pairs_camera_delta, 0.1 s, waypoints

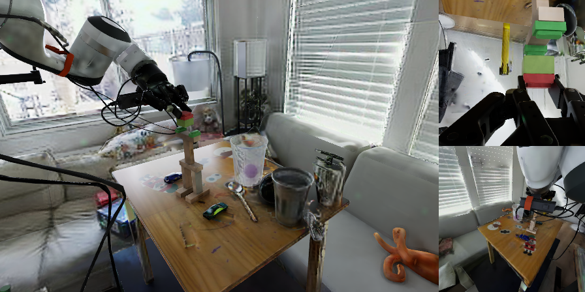R -95 -88 634, 66 69 -28, 63 -31 71, 31. Camera 416, -4 -92 -39

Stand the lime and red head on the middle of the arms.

position x=+5 y=+9 z=+9 rotation rx=-1.9 ry=+4.1 rz=-1.1 grip=-31
